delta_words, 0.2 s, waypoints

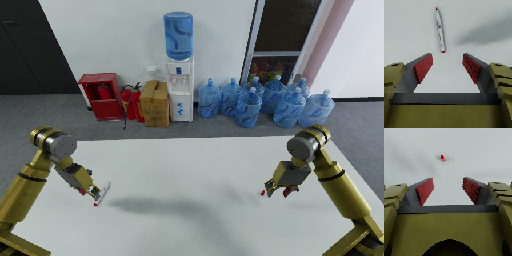R 355 712 368, 0 100 1, 100 0 0, 58. L -417 722 366, 1 100 1, 94 0 -34, 59. Base. Camera 827, 0 68 73, 100 0 0

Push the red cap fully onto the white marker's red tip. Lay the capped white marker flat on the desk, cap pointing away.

R right 0 tipaway 1 open 2 L right 0 tipaway 0 open 1 B510503500
